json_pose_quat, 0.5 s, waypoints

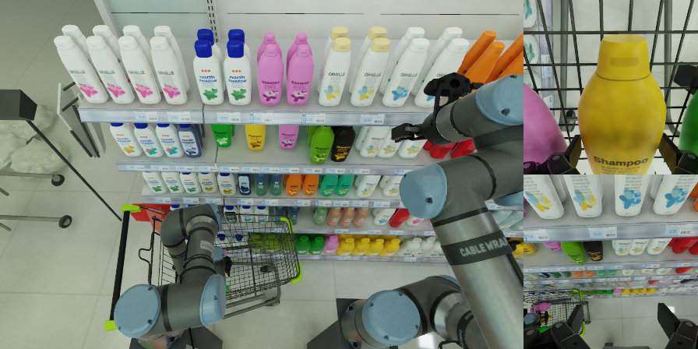R 376 -369 422, 49 -1 -87, -3 -100 0, 88. L 332 312 -701, -7 25 -97, -98 -17 2, 88. Camera -124 -7 1001, 55 2 -83, 3 -100 -1
{"right": {"position": [0.376, -0.369, 0.422], "rotation": [0.003, 0.967, -0.013, 0.254], "gripper": 0.088}, "left": {"position": [0.332, 0.312, -0.701], "rotation": [0.075, -0.759, 0.638, 0.107], "gripper": 0.088}}

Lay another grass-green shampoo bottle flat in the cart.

{"left": {"position": [0.357, 0.279, -0.534], "rotation": [0.086, -0.799, 0.593, 0.047]}}
